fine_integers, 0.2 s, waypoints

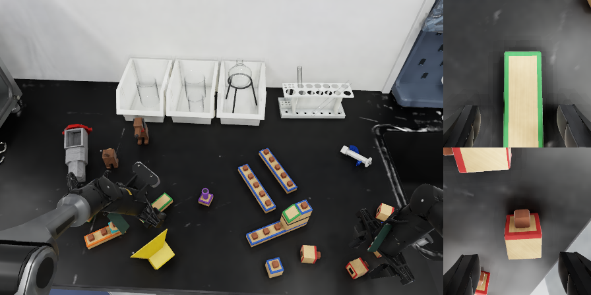R 289 -282 62, -9 27 -96, -92 -39 -3, 55. L 413 229 25, 39 -30 -87, -63 -78 -2, 57. Camera -1 24 766, 65 3 -76, 5 -100 0
28881,-28206,6184,-24623,16167,3276,5526,41337,22852,2542,27266,-9712,7309,5723

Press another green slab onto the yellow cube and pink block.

28884,-28177,6180,-24619,16167,3279,5552,41544,22337,1946,27214,-9647,7361,5772
